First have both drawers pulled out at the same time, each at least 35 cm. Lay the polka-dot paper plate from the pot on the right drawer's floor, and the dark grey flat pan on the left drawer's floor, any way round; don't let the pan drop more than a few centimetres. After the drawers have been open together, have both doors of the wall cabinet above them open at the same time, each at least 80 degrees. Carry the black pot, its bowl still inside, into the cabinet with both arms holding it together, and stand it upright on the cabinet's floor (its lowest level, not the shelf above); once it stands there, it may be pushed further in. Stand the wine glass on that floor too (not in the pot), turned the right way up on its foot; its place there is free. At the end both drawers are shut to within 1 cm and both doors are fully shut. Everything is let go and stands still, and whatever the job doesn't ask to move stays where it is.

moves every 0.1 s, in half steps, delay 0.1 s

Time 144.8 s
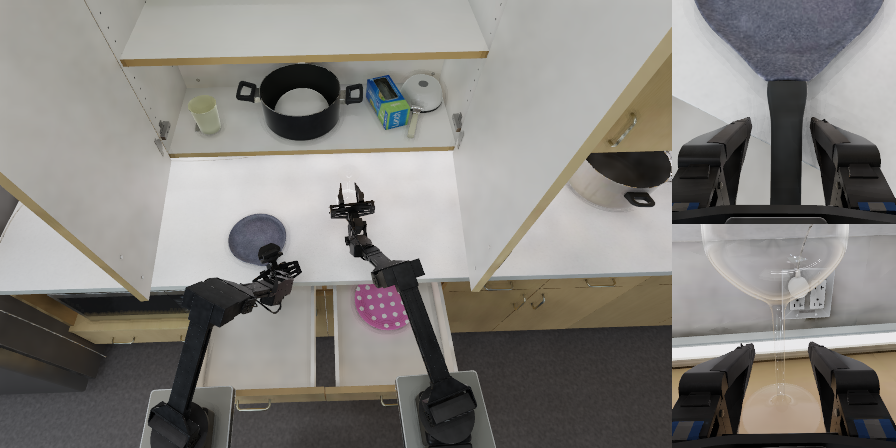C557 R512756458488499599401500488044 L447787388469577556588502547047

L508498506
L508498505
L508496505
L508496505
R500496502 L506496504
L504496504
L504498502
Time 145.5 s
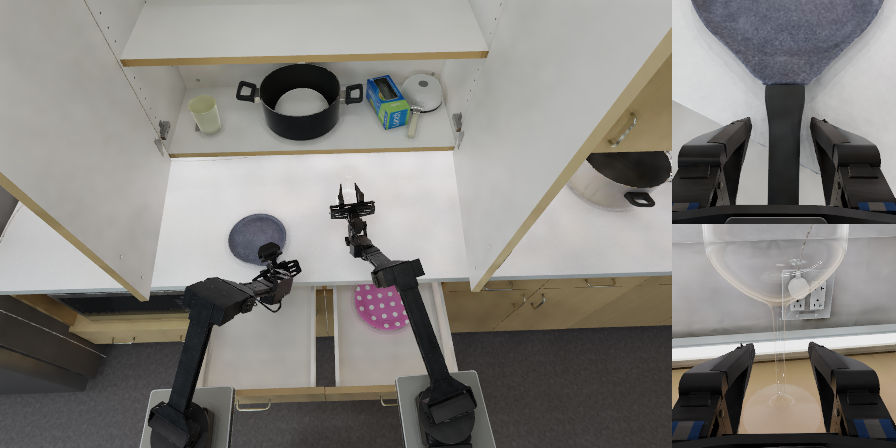C557 R512757458488499599401500488044 L448787389469577556589502546047

hold
R496496500
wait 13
R502498502500500500460 L500498500500500500460
R502500500500500500460 L500498500500500500460
R500498500500500500471 L500498500500500500467
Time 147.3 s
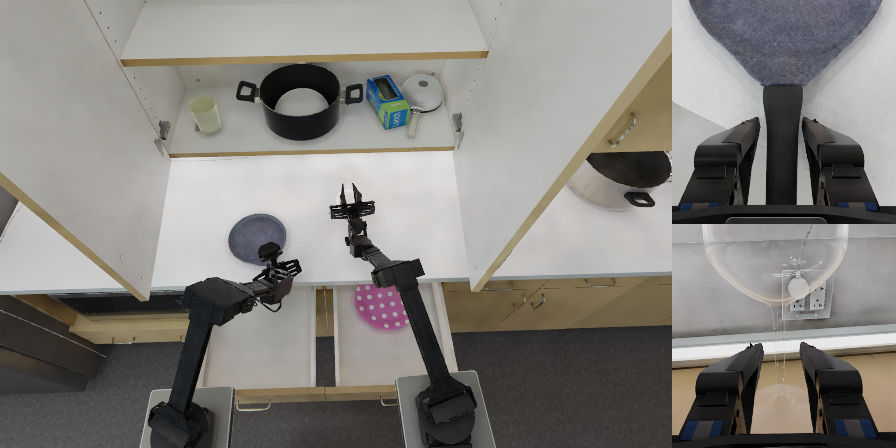C557 R512757458488499599401501488010 L448787389469577556589501546027

R500500500500500500490 L500498500500500500474
R500498502500500500491 L500498500500500500473
R500498500500500500491 L500500498500500500473
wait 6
R500478494 L500476496
R501456486500500498491 L500450494
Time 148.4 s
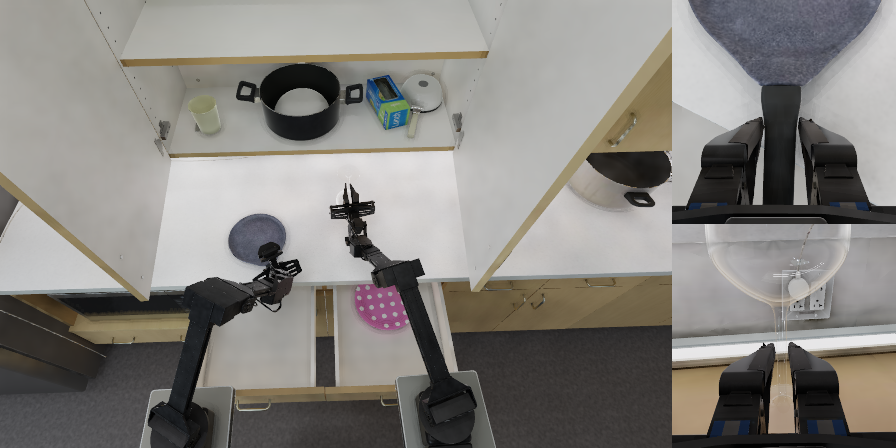C557 R512757458488500599401501488010 L448787389469577556589502547028

R502440466505500482491 L500430494
R507432448508500466491 L504416498
R508436436511500459491 L505420486
R504444430509500458491 L508426472504498500490
